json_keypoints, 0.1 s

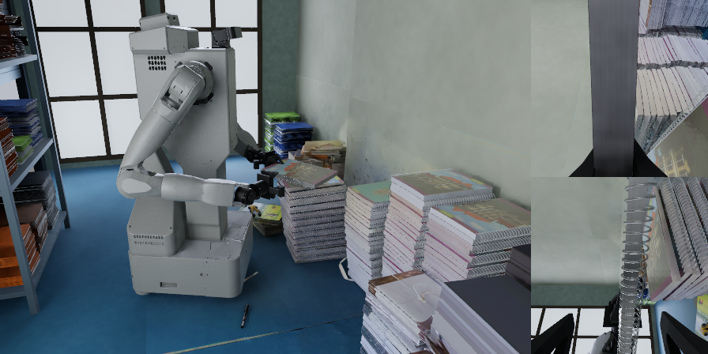R 330 -74 550, 53 85 0, 0 0 -100, 67. L 339 176 536, 73 -68 -3, -3 1 -100, 18. Camera 447 -1693 1159, -9 93 -34, 99 10 0
{"right": {"points": [266.3, -176.2, 549.6, 329.7, -74.3, 593.3, 329.9, -74.5, 505.9]}, "left": {"points": [251.0, 257.7, 539.6, 338.1, 176.0, 517.1, 339.2, 175.6, 554.9]}}

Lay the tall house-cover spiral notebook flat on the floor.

{"right": {"points": [266.2, -175.1, 550.5, 330.3, -73.3, 593.3, 330.5, -74.0, 506.2]}, "left": {"points": [255.8, 256.4, 551.7, 343.8, 174.5, 544.3, 343.5, 174.8, 564.3]}}
